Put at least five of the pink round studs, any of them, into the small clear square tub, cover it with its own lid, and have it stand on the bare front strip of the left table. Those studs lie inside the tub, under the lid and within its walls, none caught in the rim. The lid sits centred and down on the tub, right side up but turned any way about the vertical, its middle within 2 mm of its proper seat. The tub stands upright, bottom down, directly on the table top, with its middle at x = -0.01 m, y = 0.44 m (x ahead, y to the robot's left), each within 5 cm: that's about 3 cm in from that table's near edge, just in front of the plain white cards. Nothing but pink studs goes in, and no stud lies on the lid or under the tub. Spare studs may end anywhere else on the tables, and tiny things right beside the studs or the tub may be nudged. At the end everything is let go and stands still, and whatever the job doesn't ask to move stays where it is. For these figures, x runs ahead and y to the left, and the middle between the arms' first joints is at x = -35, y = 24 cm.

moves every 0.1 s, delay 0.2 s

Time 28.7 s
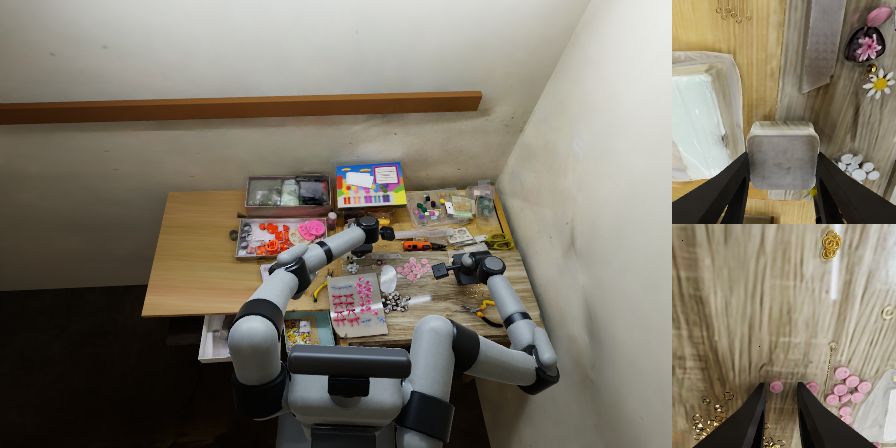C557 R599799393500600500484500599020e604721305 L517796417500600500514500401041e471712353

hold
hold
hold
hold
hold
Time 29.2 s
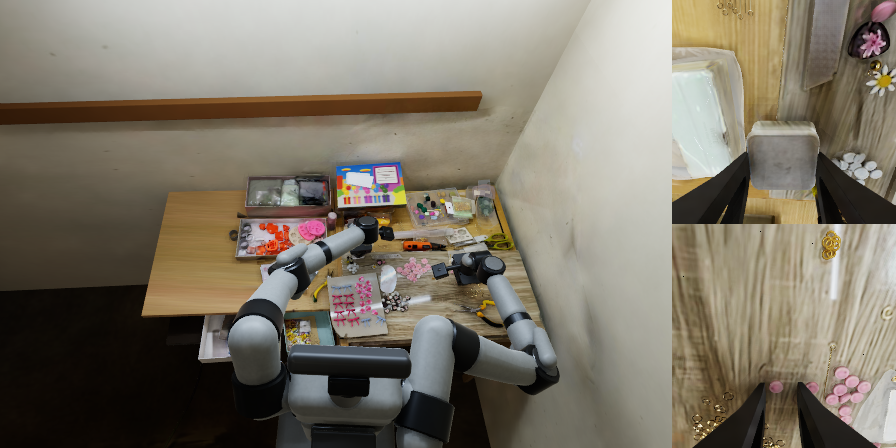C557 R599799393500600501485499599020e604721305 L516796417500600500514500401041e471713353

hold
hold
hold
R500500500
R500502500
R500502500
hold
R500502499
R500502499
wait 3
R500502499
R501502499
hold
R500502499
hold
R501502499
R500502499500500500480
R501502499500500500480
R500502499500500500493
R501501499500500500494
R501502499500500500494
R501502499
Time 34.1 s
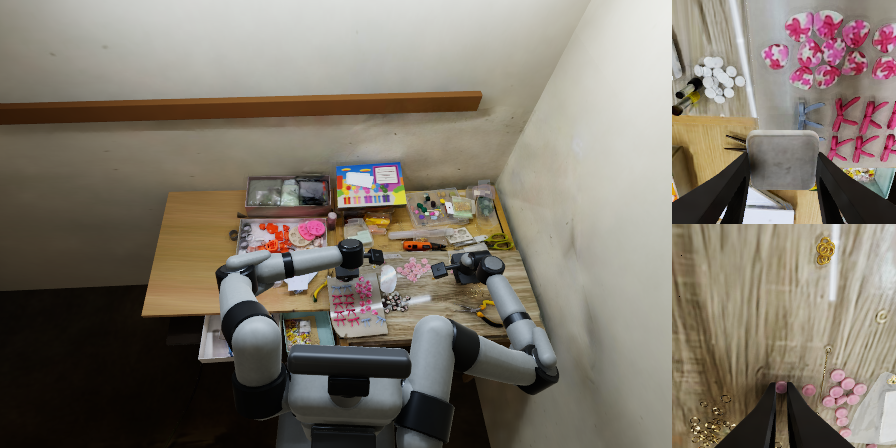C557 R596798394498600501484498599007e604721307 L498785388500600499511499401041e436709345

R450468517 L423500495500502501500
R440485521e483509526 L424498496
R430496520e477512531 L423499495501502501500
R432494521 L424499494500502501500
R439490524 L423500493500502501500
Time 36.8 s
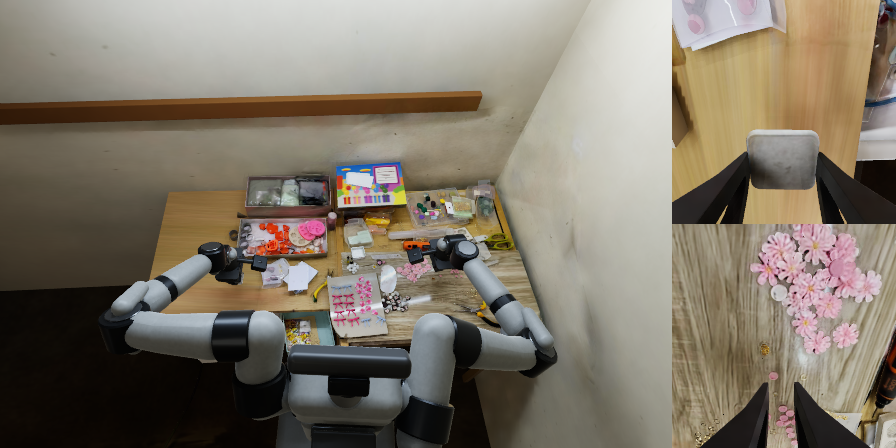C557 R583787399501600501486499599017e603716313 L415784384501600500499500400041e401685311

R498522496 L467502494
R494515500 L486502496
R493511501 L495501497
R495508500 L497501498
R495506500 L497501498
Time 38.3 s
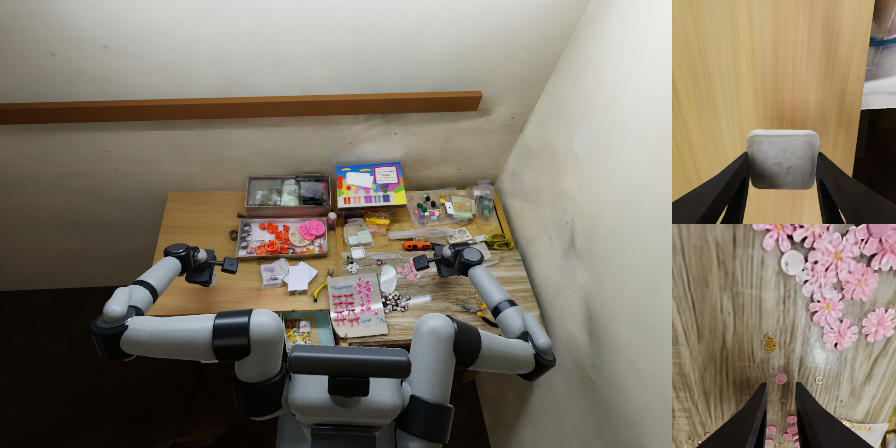C557 R584796398500600501485499599018e602718312 L400784382500600499498499400041e399683308

R501505500
R502509500
R501511499
R499510499
R499505500500500501482
R500502500500500500482
R499502500500501500493
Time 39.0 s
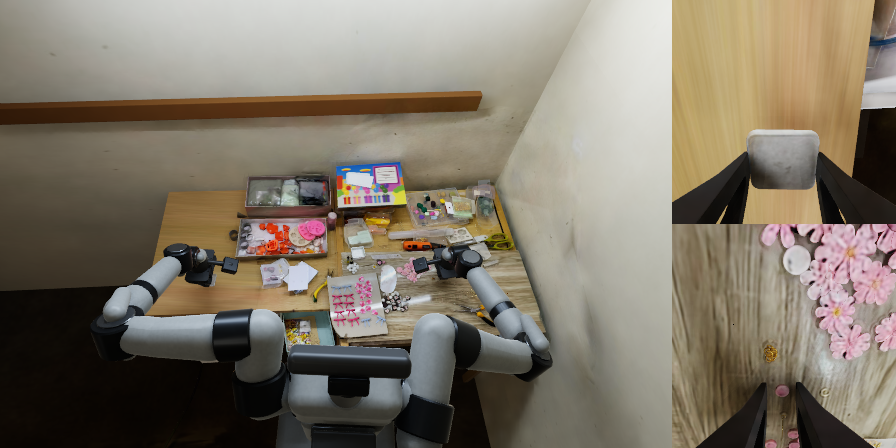C557 R585799398500600501484499599007e602720312 L400784382500600499498499400041e399683308

R499502500500501500494
R500502500500501500494
R496492501
R493481502
R476467507
R466458511
R447469519
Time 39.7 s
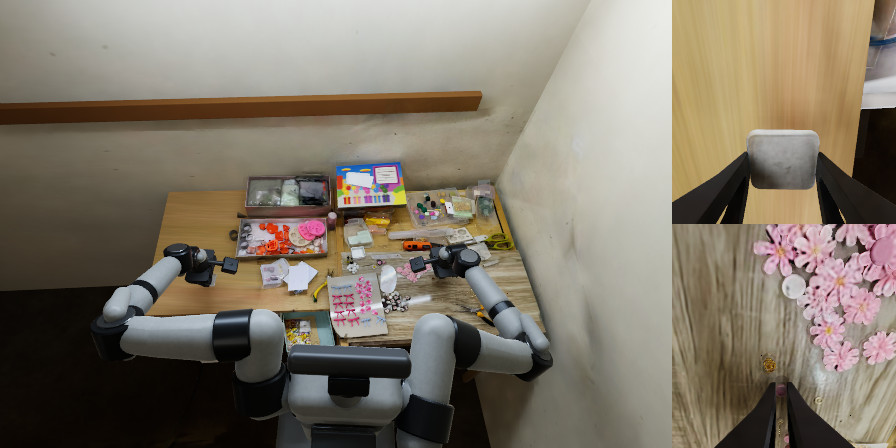C557 R580795398499600500484500599007e600720314 L400784382500600499498499400041e399683308

R434487522
R426498520e466513536
R427499518e462506538
R431492524
R431487528502503501494
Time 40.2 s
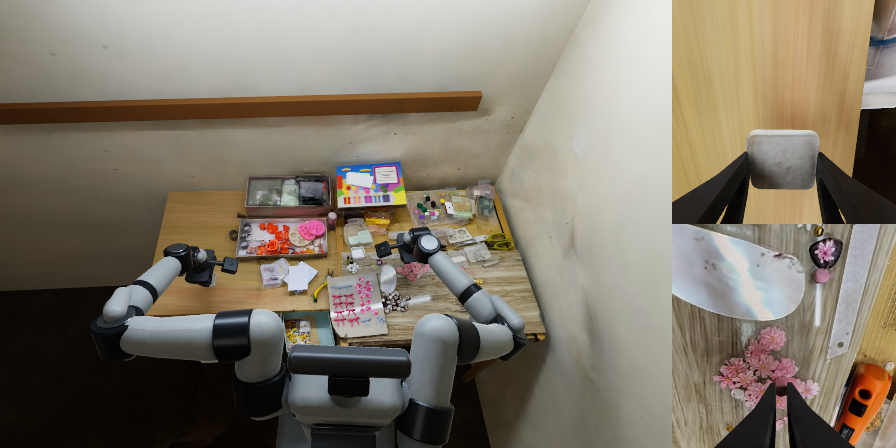C557 R548791406500600498483502599007e588723327 L400784382500600499498499400041e399683308

R434492521
R438496515e454491530
R463505509e470488520
R483509508
R499508506501503500494
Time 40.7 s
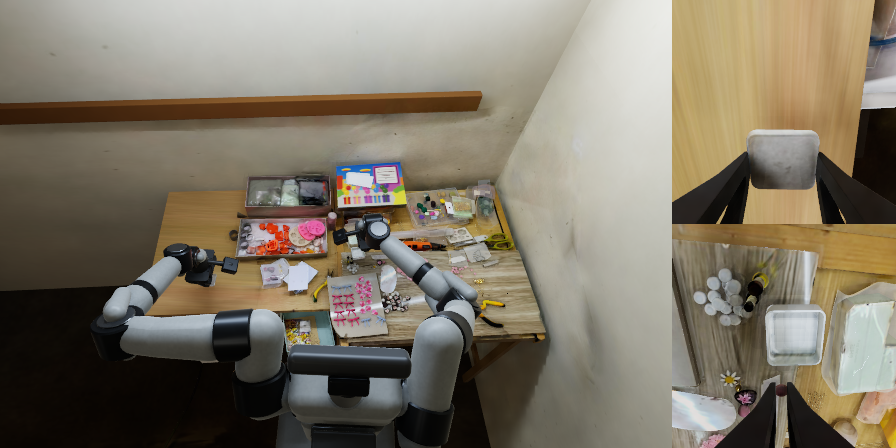C557 R518790415499600499483501598007e570724341 L400784382500600499498499400041e399683308

R502508502
R501503501
Re499495502
R501499502e500494503
R502499501
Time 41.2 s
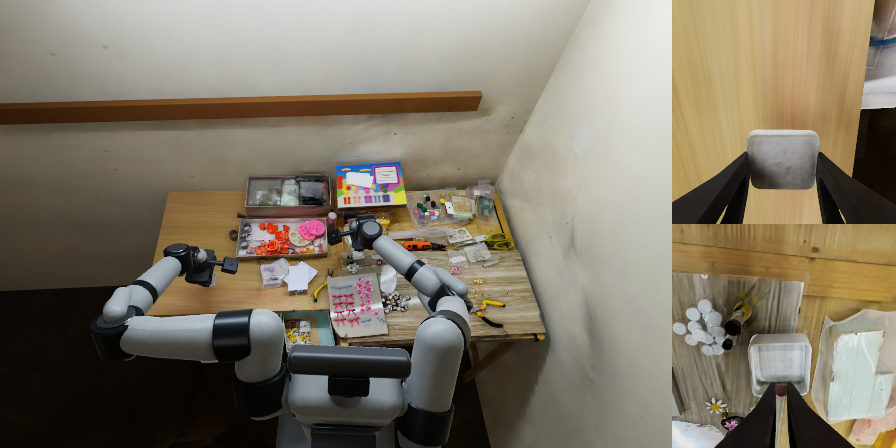C557 R518793417499600500485500599007e566724343 L400784382500600499498499400041e399683308

R502497502
R502498502
R502499501
R501498501
hold
hold
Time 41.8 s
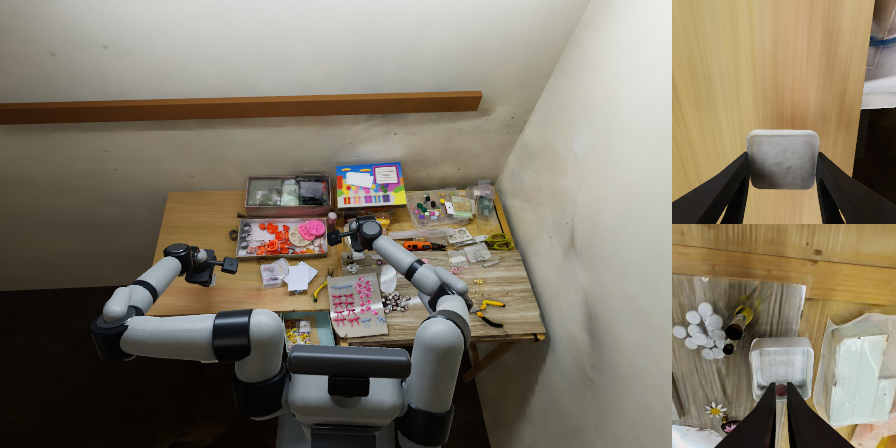C557 R518793417500600500485500599007e566723343 L400784382500600499498499400041e399683308

hold
hold
R500504502
R500509503500498500494
R499511502
R496511500500497500494
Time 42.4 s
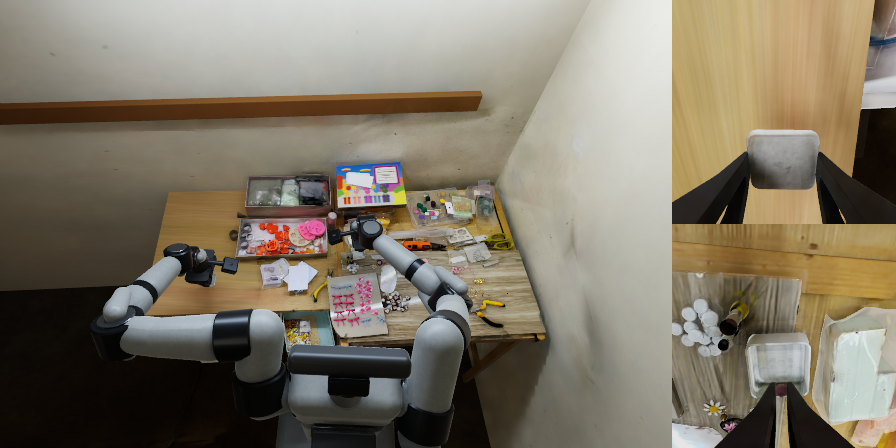C557 R519794418500600500487500599007e565723343 L400784382500600499498499400041e399683308

R495508500500498500514
R496505499500497500509e498495502
R496491500501497501507e503489503
R498481499
R518473500
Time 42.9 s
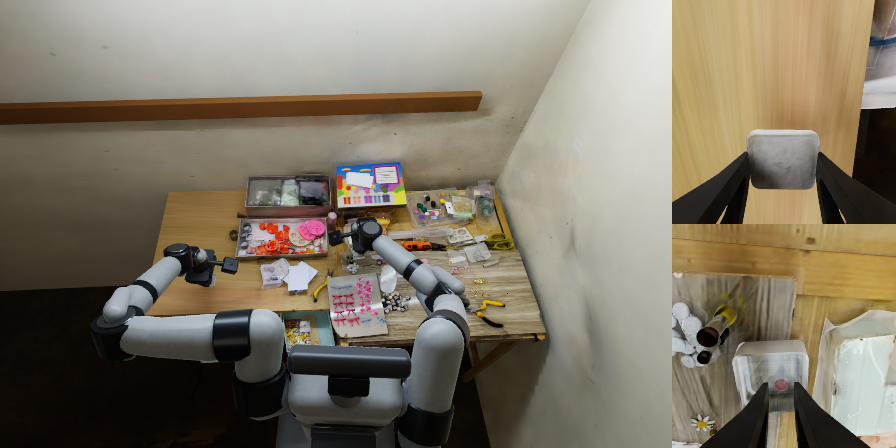C557 R518797417499600499485501599016e566722343 L400784382500600499498499400041e399683308

R539475494
R561489490499505498500
R569499489499508498500
R572503487499509498500e540485477
R573504485499508499500e538484475
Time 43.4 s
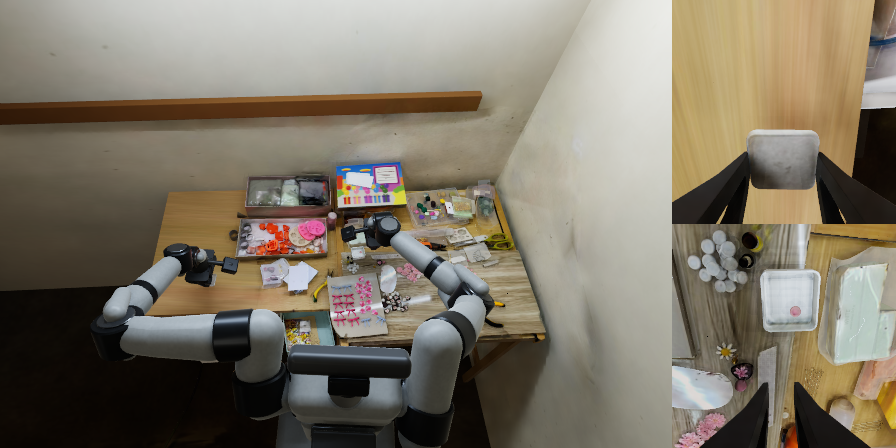C557 R535786416499600501488498599016e579715338 L400784382500600499498499400041e399683308

R576503486499508499500
R575503486499507499500
R573503485499506499500
R571503484499506499500
R571503484500506500500
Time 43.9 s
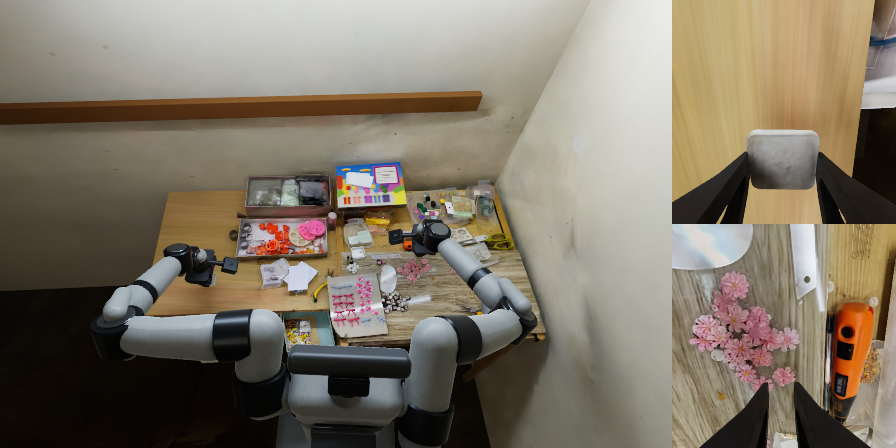C557 R572786409500600501505499600016e595708326 L400784382500600499498499400041e399683308

R572504484500506500500
R570505484499506499500
R564504485499506499500
R544509489499504500500
R529516492e502512496
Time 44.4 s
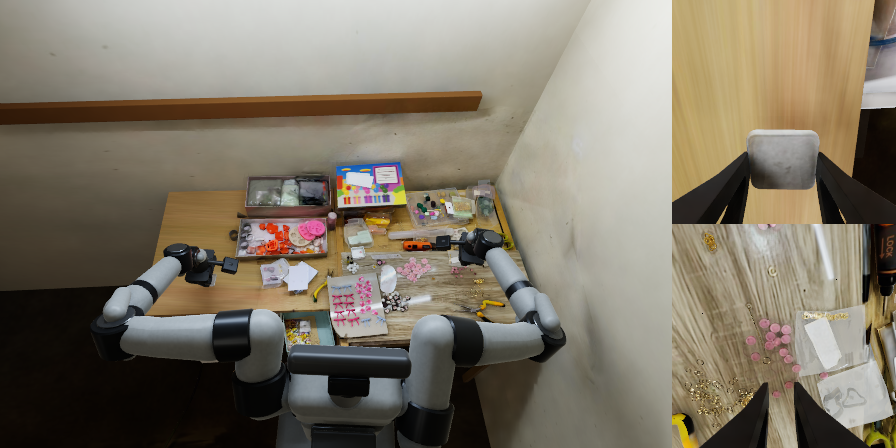C557 R606786402500600501518499598016e602704317 L400784382500600499498499400041e399683308

R509524495e499518499
R497530495
R491525496499497502500
R494517498
R497508499
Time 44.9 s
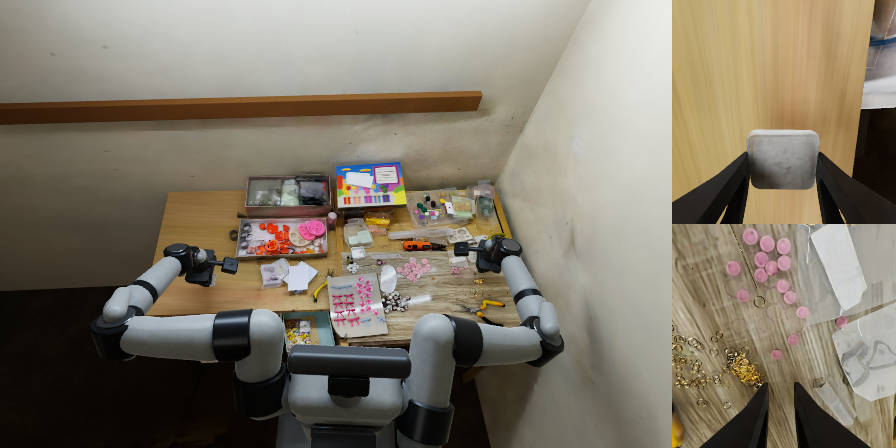C557 R615795400500600500521500598016e603707316 L400784382500600499498499400041e399683308

R497503501
R497501501
R496501501
R497502501
R497502501
R498501500
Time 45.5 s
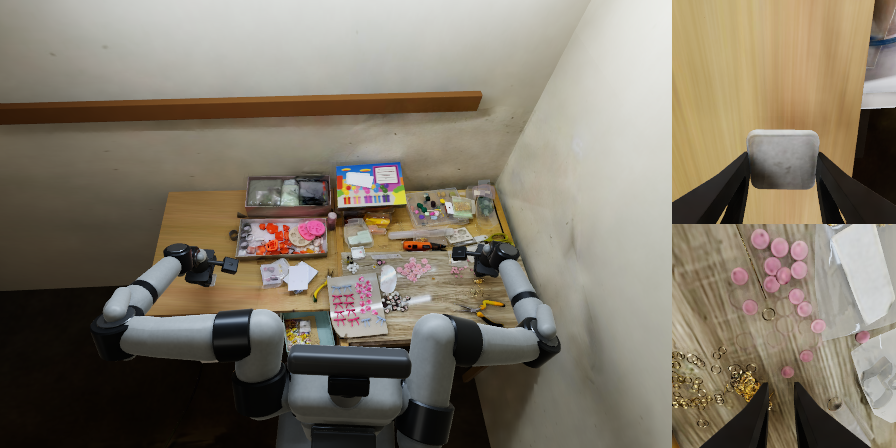C557 R614797399500600500521500598016e602709316 L400784382500600499498499400041e399683308

hold
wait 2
R500505500
R500509501
R499511502
R498510502
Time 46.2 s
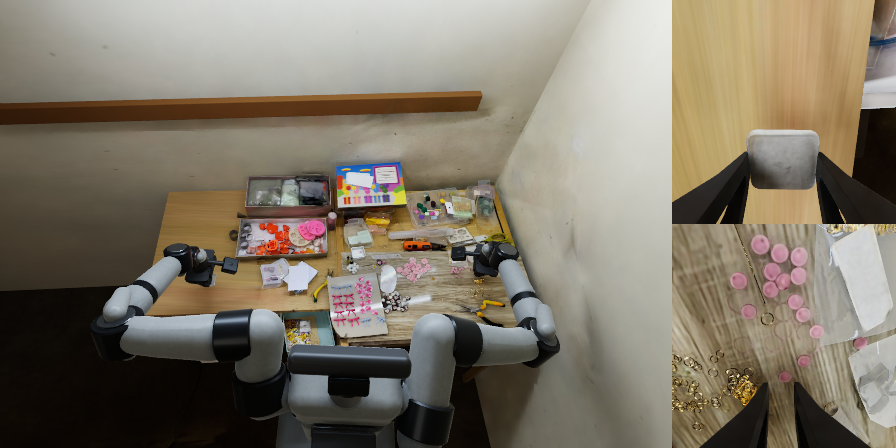C557 R615798400500600501519499598016e602710317 L400784382500600499498499400041e399683308

R498507500499500501485
R498503499499500500484
R497503499500500500494
R498502499500501500494
R499503498499501500494
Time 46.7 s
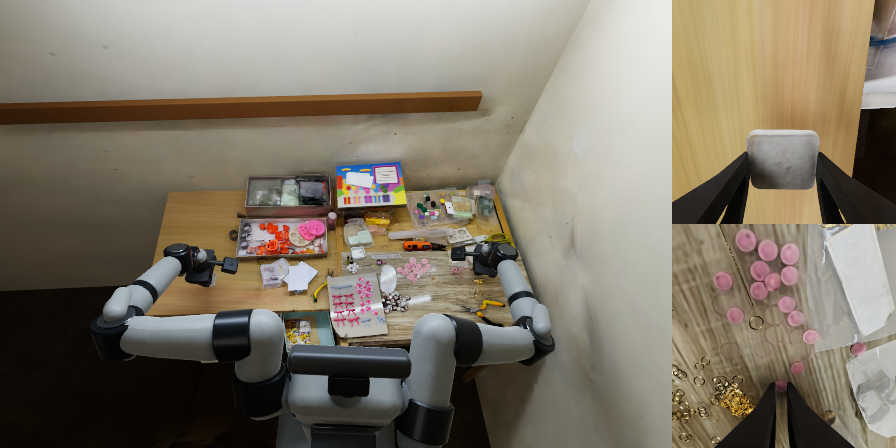C557 R615799401500600501519499598007e601712318 L400784382500600499498499400041e399683308

R498494498
R494485499
R480470501
R473456504
R455465511501497500494
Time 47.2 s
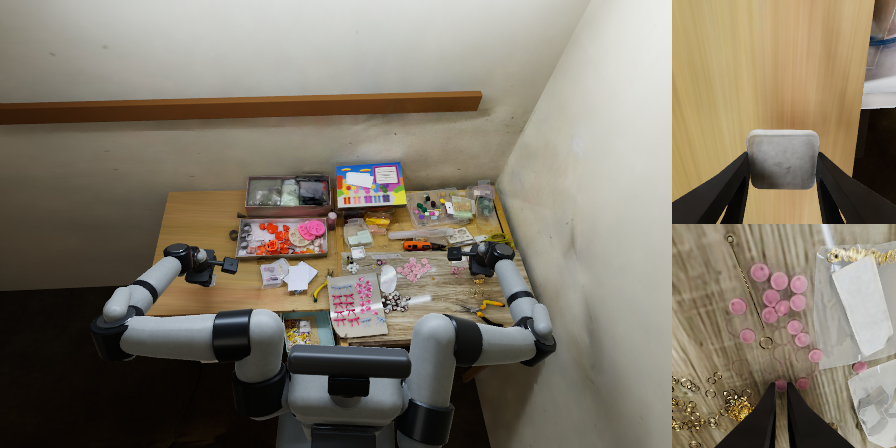C557 R609797400499600499519501598007e601710318 L400784382500600499498499400041e399683308

R445484511501494499494
R437499508499493500494
R430504507498493501494
R433499511499494501494
R433494514501494500494
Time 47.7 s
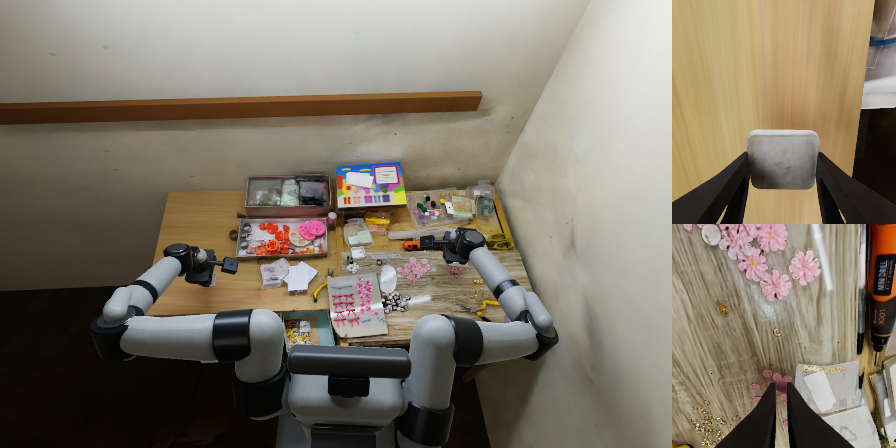C557 R582789405500600500509500600007e598708322 L400784382500600499498499400041e399683308

R433494513501493500494
R431497511500493501494e472516523
R432497511499494501494e468514525
R433498510499494501494
R432498510500494500494
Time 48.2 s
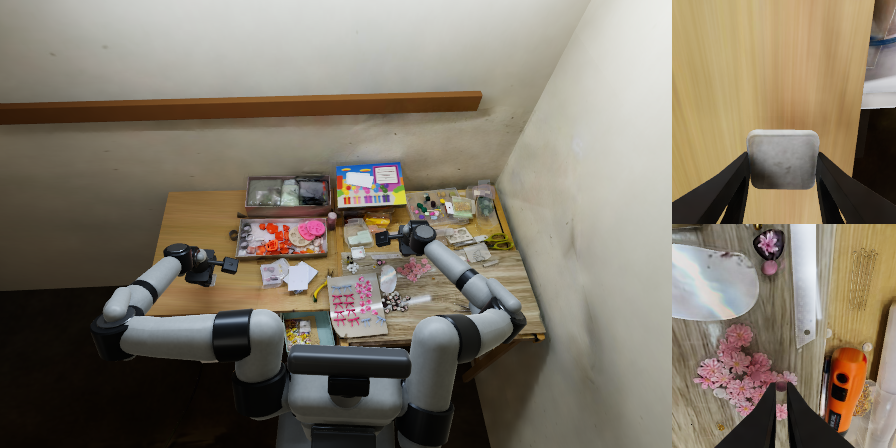C557 R548788412500600501496499600007e586715333 L400784382500600499498499400041e399683308

R432496512500494500494
R441497509499494501494
R450497508500495501494
R473506504e478496510
R489514500e487497505
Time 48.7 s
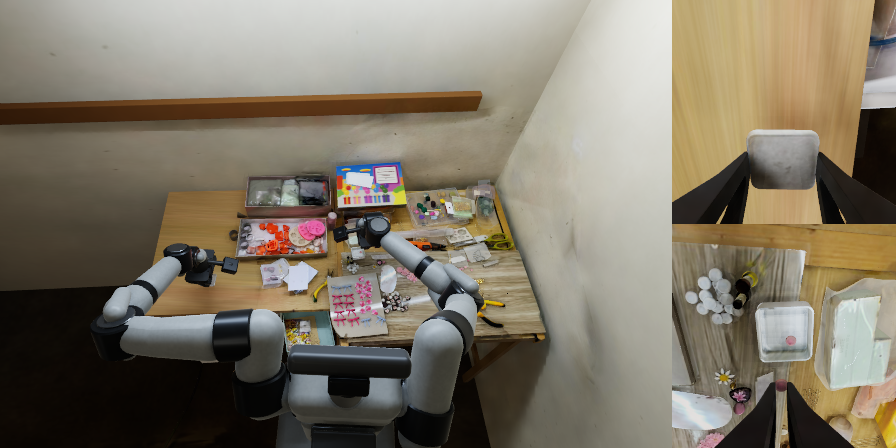C557 R519788418499600501485499599007e569719343 L400784382500600499498499400041e399683308

R499512501
R500508502
R497503501
R497501500
R499499501
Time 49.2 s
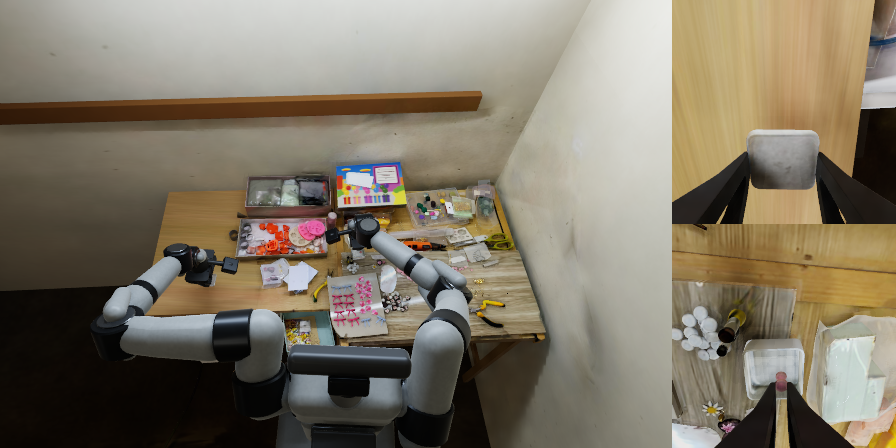C557 R516792418500600500485500599007e564719345 L400784382500600499498499400041e399683308

hold
R499504500
R498509499
R499513498
R499513499
R499507500500499500514
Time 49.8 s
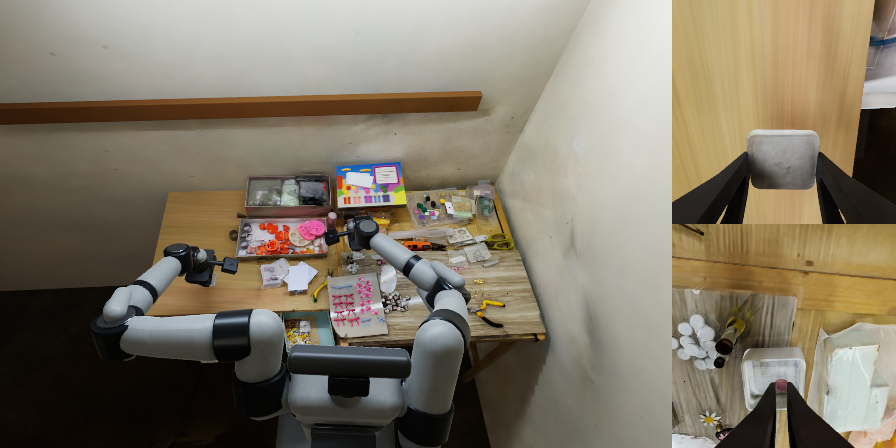C557 R516795417500600501484499599007e564720345 L400784382500600499498499400041e399683308

R498501501500499500509
R499489502500499500507
R500481501
R518473498
R539470497
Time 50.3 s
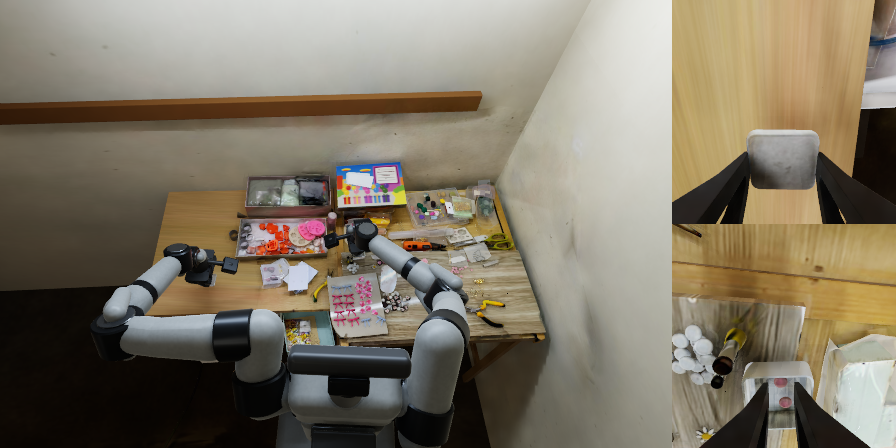C557 R514795417499600500482500598016e566719344 L400784382500600499498499400041e399683308

R566484494499504498500
R577496491499505498500e547481479
R580501490499504499500e545482476
R578501490500503499500
R574499491500503499500
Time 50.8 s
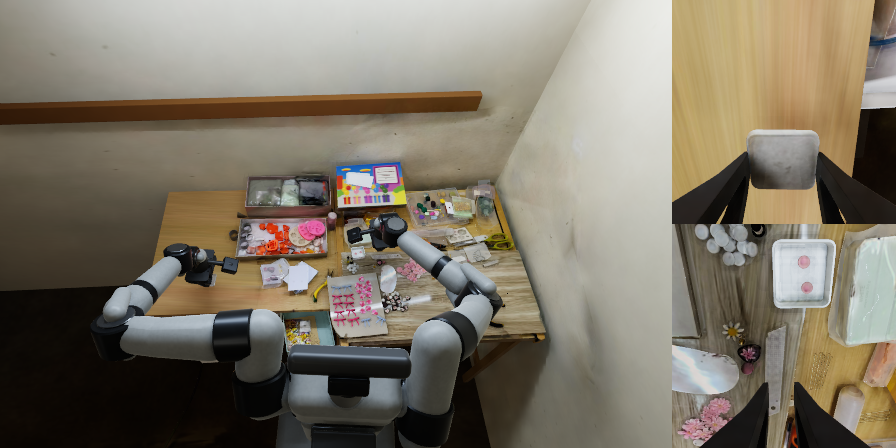C557 R541787414499600500485500599016e582712337 L400784382500600499498499400041e399683308

R574500491500503499500
R574501490499503500500
R574501489499503500500
R576501489500504499500
R575501489500504499500
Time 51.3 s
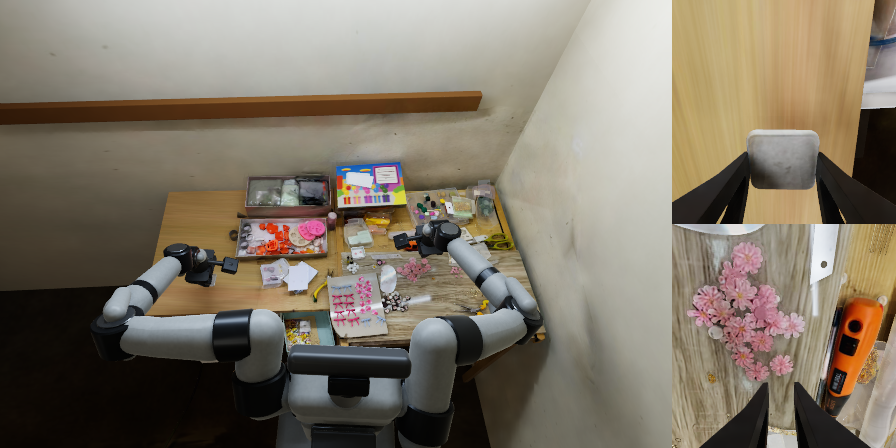C557 R576786409499600501488499599016e596705326 L400784382500600499498499400041e399683308

R569501489499503500500e512499486
R563500490499503500500e509502489
R544510490
R530518489
R510523494
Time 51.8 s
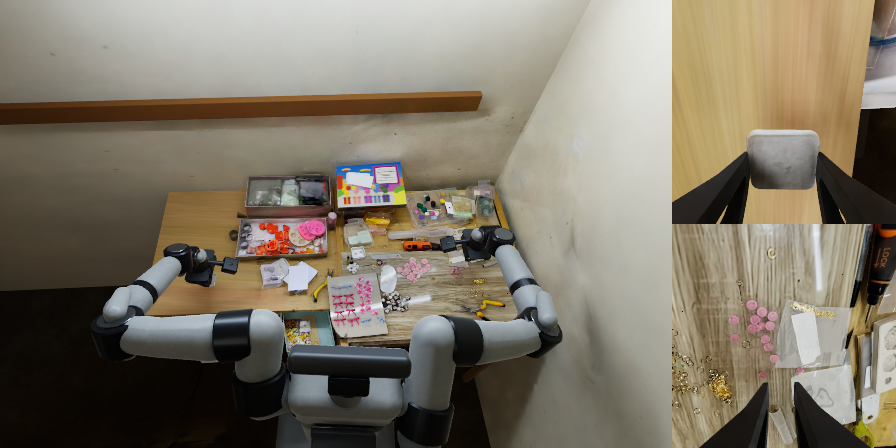C557 R609786406500600502494498600016e601704320 L400784382500600499498499400041e399683308

R499523500
R495517502
R496511501
R500504501
hold
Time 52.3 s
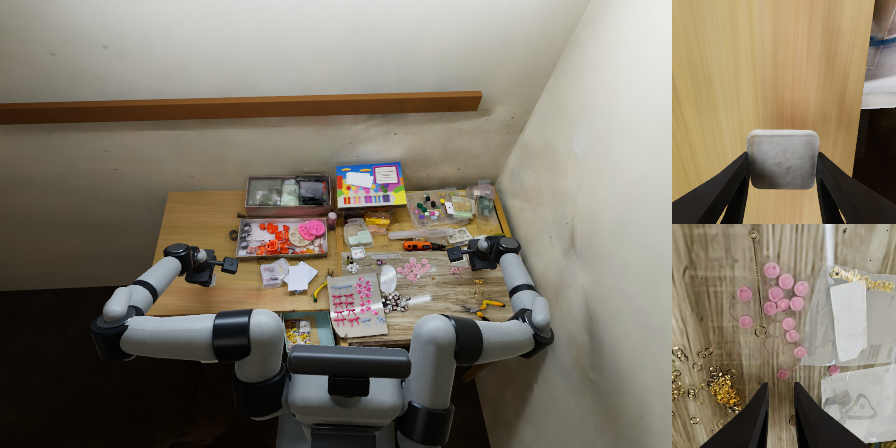C557 R611796404500600500493500600016e600709321 L400784382500600499498499400041e399683308

hold
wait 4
R500504501
R499509501
R498511500
R498511498
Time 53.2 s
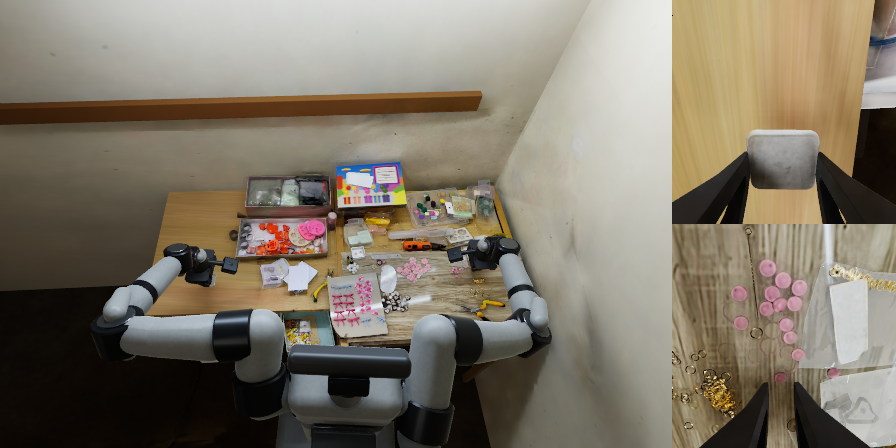C557 R611797405500600501493499600016e599710322 L400784382500600499498499400041e399683308

R499506499500500500485
R500503499500501500484
R499503499500501500494
R499503498500501500494
R499503498500500500494
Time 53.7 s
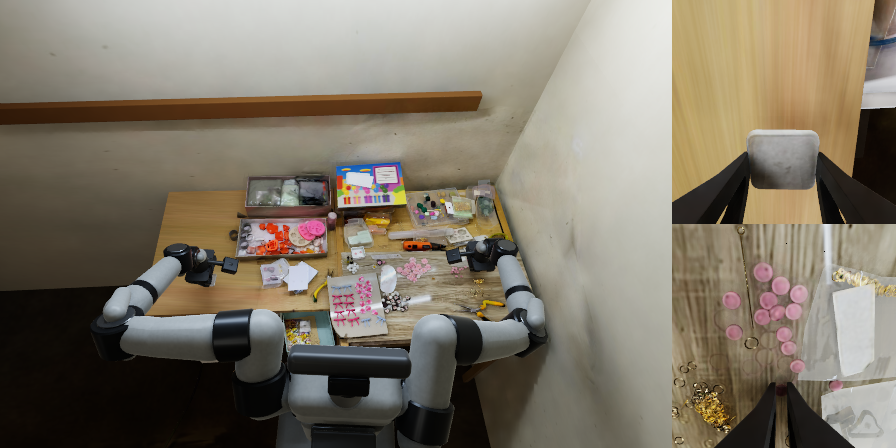C557 R611799405500600501493499600007e599710322 L400784382500600499498499400041e399683308

R498492499
R494483499
R478468501
R468457503
R449466509500500499494
R440485508500499499494
R432498505499498500494
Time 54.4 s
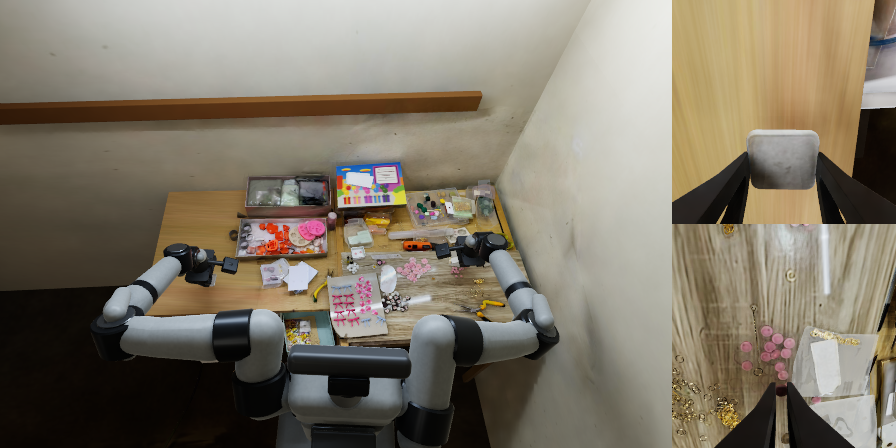C557 R596787407500600502492498600007e600706321 L400784382500600499498499400041e399683308

R427504503498497501494
R428499507499497500494e480520519
R429495510e476519521
R426496509499498501494
R427498506499497500494
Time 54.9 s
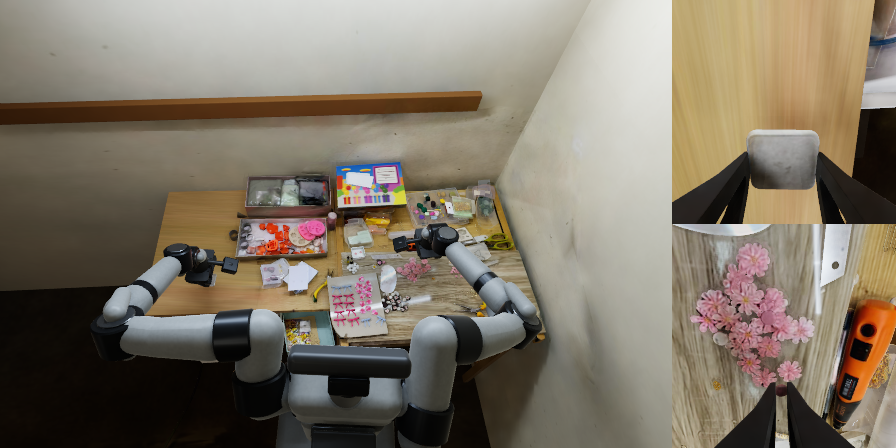C557 R561788411500600501489499599007e592711328 L400784382500600499498499400041e399683308

R428497508
R429497508499498500494
R436497507
R446497505500498500494
R470506502
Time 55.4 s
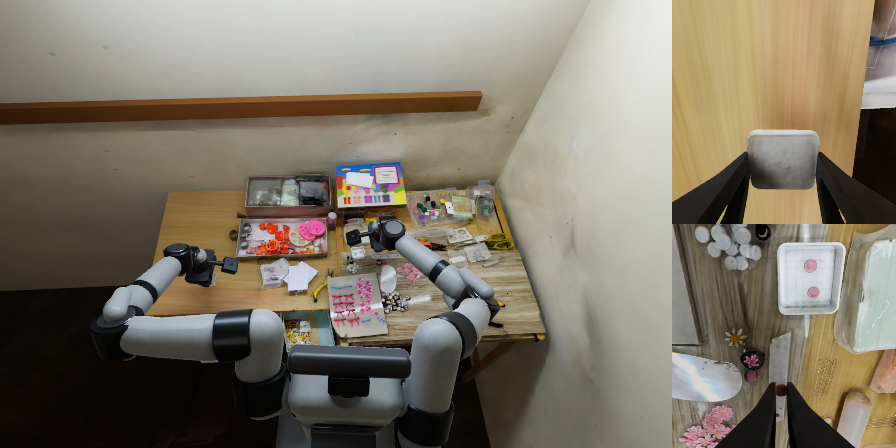C557 R526788415499600501484499599007e576717340 L400784382500600499498499400041e399683308

R488515500e486500506
R501516499e494498503
R502510499
R499503500
R497500500
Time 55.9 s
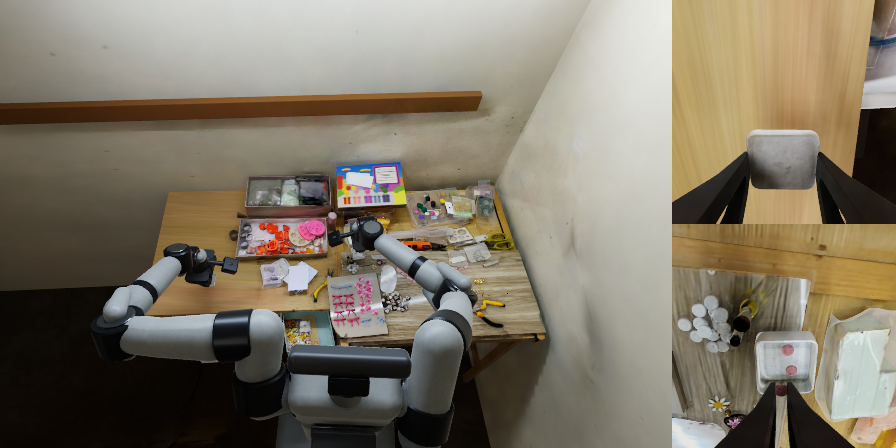C557 R519793416500600501484499599007e567719344 L400784382500600499498499400041e399683308

hold
hold
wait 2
R501504500
R501509499
R500510499
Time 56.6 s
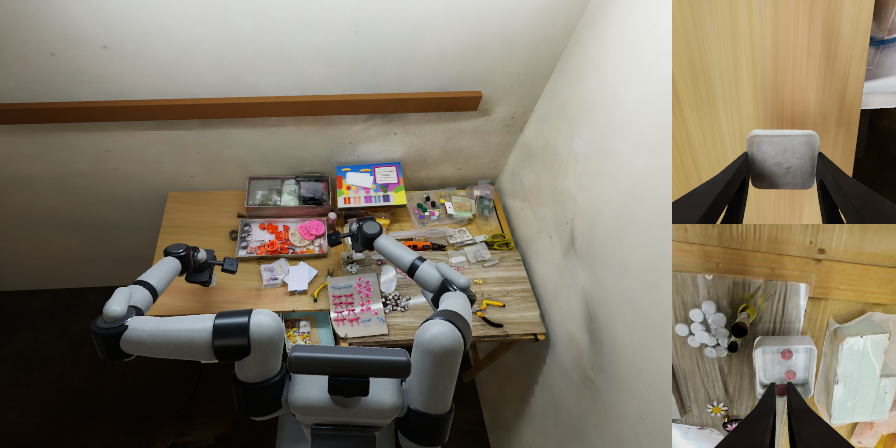C557 R518793416500600501484499599007e567719344 L400784382500600499498499400041e399683308

R499511499
R499507500499500500514
R499503499499500500509
R498491500500499501507
R499481500
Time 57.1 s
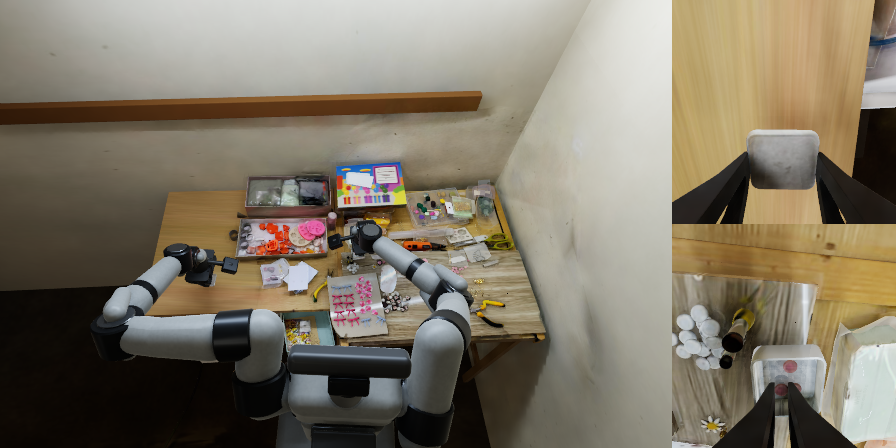C557 R518797416500600500484500599016e567720343 L400784382500600499498499400041e399683308

R515474496
R533471495
R545482494499499497500
R545494492499495498500e531481488
R552499488499488499500e537480481
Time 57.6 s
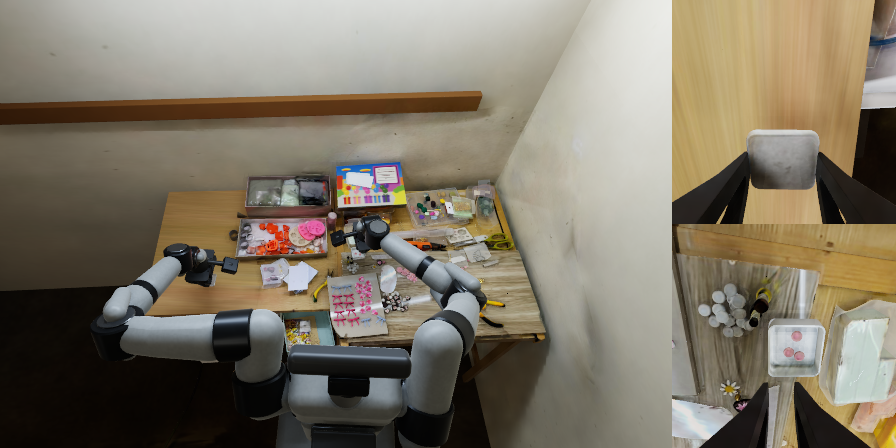C557 R525787414499600502481498598016e575715340 L400784382500600499498499400041e399683308

R563500486500485499500
R573500485500484498500
R575499486500484499500
R572500484500484499500
R571501483499485499500
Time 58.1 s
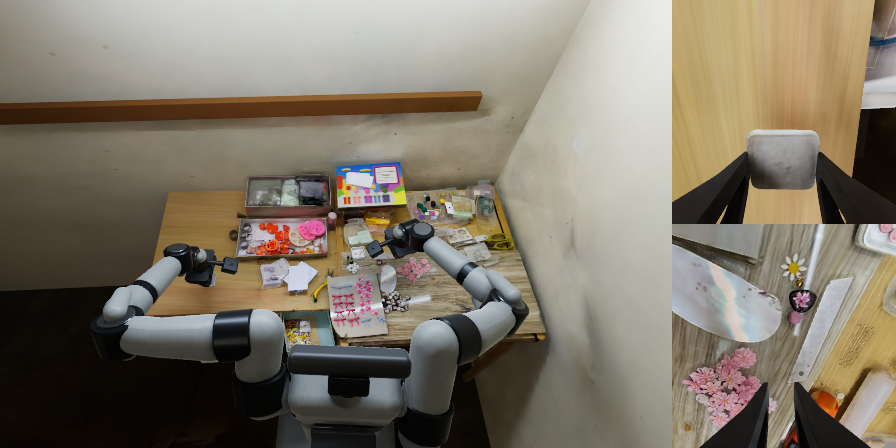C557 R553786408499600501454499589016e591706330 L400784382500600499498499400041e399683308

R573502483499485499500
R573501484500484499500
R562500485500485499500e511499487
R553501486499486499500e507503492
R534511488499491499500
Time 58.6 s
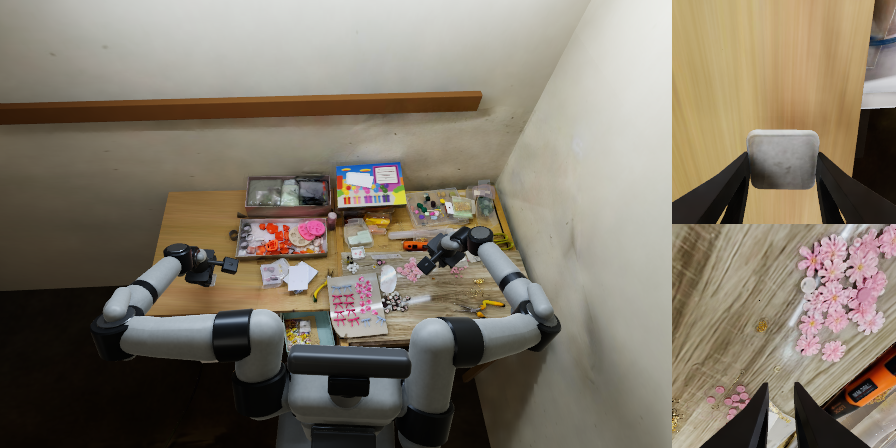C557 R586786400499600501431498572016e599700322 L400784382500600499498499400041e399683308

R522520491499496499500
R507523494
R501522498
R497515499
R497511499
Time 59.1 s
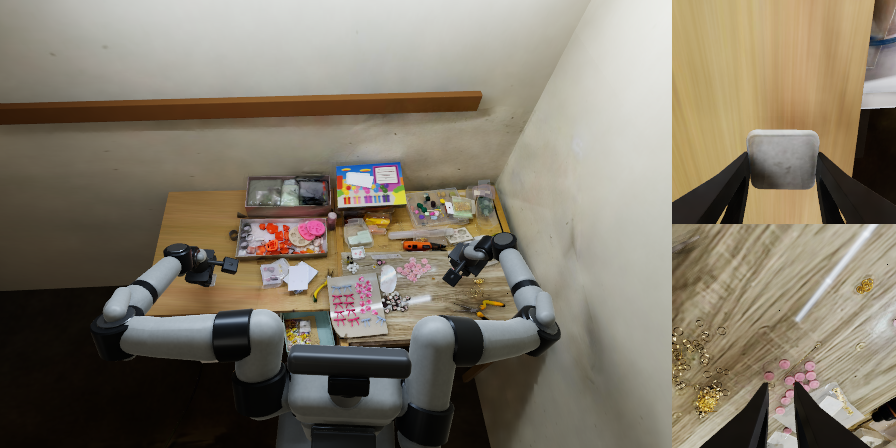C557 R598793397500600501425500566016e600704321 L400784382500600499498499400041e399683308

R499505499
hold
hold
hold
R499502499500494500500
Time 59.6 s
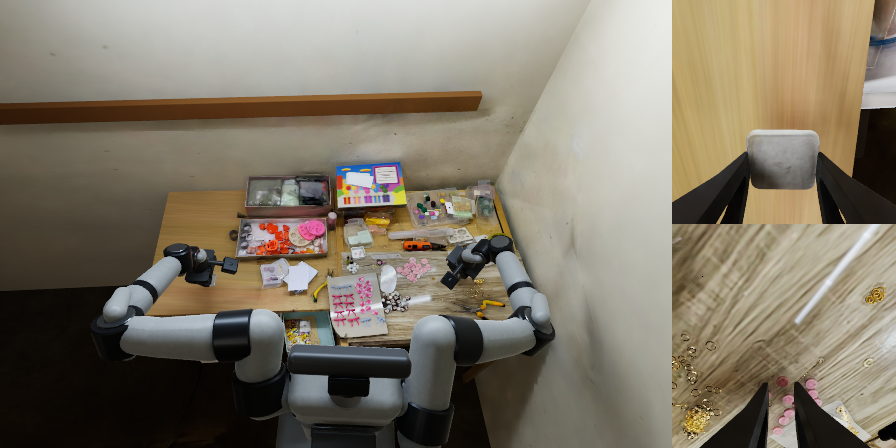C557 R597796397500600501425499566016e599707322 L400784382500600499498499400041e399683308

R499504498500489500500
R498505499499490500500
R498506499499492501500
R498505500500492501500
R499505499500496500500
R499506499
